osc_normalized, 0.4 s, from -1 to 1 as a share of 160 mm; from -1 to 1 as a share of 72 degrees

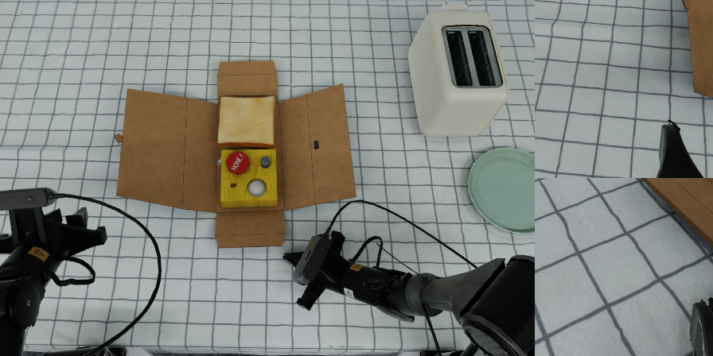R 195 -32 20, 39 72 -58, 88 -47 1, 0. L 217 313 190, 70 6 -72, 9 -100 1, 32. Camera -2 7 857, 39 1 -92, 1 -100 0

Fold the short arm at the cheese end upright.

[0.103, 0.120, 0.120, 0.008, -0.004, -0.003, 1.00, -0.006, -0.010, -0.008, -0.011, 0.012, -0.001, 0.35]
